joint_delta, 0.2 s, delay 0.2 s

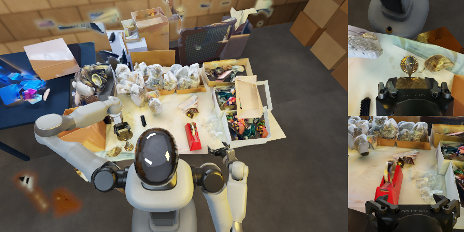R joints -121 72 72 135 19 -32 -38, 302 -345 180, 78 21 -58, 27 -96 2, 102. L joints 135 33 -77 -104 -4 -28 67, 383 273 155, -16 -5 -99, -35 94 1, 66. Camera -199 -39 1368, 52 -3 -86, -2 -100 2

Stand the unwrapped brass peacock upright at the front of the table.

L565500516483568534431499
